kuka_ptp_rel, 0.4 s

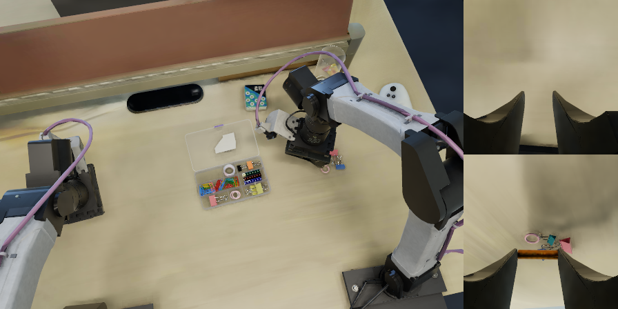R joints 21 111 76 -58 -2 -45, 301 -217 46, -5 2 -100, 91 -41 -6, 44. L joints -3 70 48 -46 -4 -8, 241 303 109, 39 5 -92, 11 -99 0, 30. Camera 3 43 868, 38 -6 -92, -16 -99 0

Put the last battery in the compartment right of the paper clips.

R: PTP_REL {A1 0.01, A2 0.23, A3 0.35, A4 -0.39, A5 -0.13, A6 -0.27}
R: GRIP(33.0)
L: GRIP(30.1)
